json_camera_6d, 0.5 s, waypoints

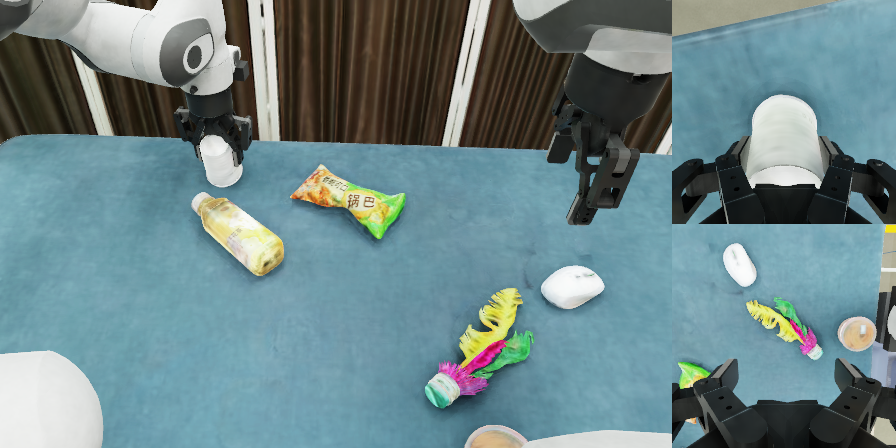R 238 -39 560, -1 68 73, -5 73 -68, 85. L -215 -126 1008, -1 70 71, 98 16 -15, 59. Camera 695, 2 -69 -72
{"right": {"position": [0.238, -0.039, 0.560], "rotation": [0.999, 0.040, -0.026, -0.047, 0.731, -0.681], "gripper": 0.085}, "left": {"position": [-0.215, -0.126, 1.008], "rotation": [0.218, -0.696, 0.684, 0.976, 0.163, -0.146], "gripper": 0.059}}

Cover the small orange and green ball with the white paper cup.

{"right": {"position": [0.238, -0.039, 0.560], "rotation": [0.999, 0.040, -0.026, -0.047, 0.731, -0.681], "gripper": 0.085}, "left": {"position": [-0.214, -0.126, 1.019], "rotation": [0.226, -0.702, 0.675, 0.974, 0.174, -0.146], "gripper": 0.059}}
